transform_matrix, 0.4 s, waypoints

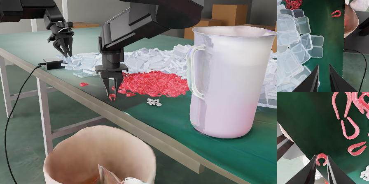R 335 14 21, -1 -2 -100, 90 -43 0, 20. L 366 390 86, 6 -55 -83, -100 -10 0, 19. Camera -161 -726 337, 60 73 -33, 77 -63 1
right matrix: 0.427 0.904 -0.007 0.335 0.904 -0.427 -0.020 0.014 -0.021 0.002 -1.000 0.021; gripper: 0.020
left matrix: 0.082 -0.995 0.055 0.366 -0.831 -0.099 -0.548 0.390 0.551 -0.001 -0.835 0.086; gripper: 0.019

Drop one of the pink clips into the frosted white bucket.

right matrix: 0.395 0.918 0.034 0.367 0.916 -0.397 0.060 -0.050 0.069 0.007 -0.998 0.154; gripper: 0.015
left matrix: 0.081 -0.995 0.055 0.366 -0.831 -0.098 -0.548 0.390 0.551 -0.002 -0.835 0.086
